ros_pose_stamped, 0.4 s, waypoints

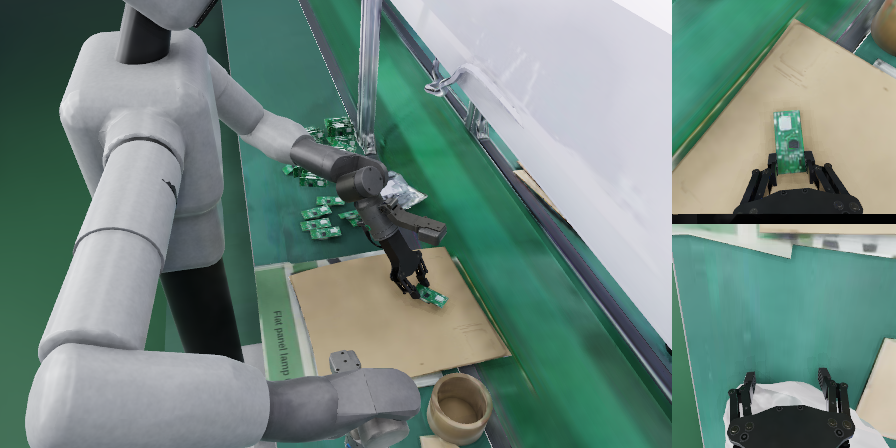R 234 -442 32, -1 16 -99, 100 8 0, 72. L 445 -110 36, 42 -46 -78, -74 -68 0, 31. Camera 131 -784 869, 15 73 -67, 98 -20 0
right_pose: {position: {x: 0.2344, y: -0.4415, z: 0.0321}, orientation: {x: -0.676, y: -0.733, z: -0.054, w: 0.057}}
right_gripper: {position: 0.0724}
left_pose: {position: {x: 0.4447, y: -0.1102, z: 0.0359}, orientation: {x: 0.864, y: -0.380, z: 0.301, w: 0.132}}
left_gripper: {position: 0.0312}

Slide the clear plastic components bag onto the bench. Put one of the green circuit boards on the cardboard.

right_pose: {position: {x: 0.2331, y: -0.4346, z: 0.0356}, orientation: {x: -0.676, y: -0.733, z: -0.053, w: 0.057}}
left_pose: {position: {x: 0.4450, y: -0.1124, z: 0.0349}, orientation: {x: 0.863, y: -0.381, z: 0.304, w: 0.132}}
left_gripper: {position: 0.0200}
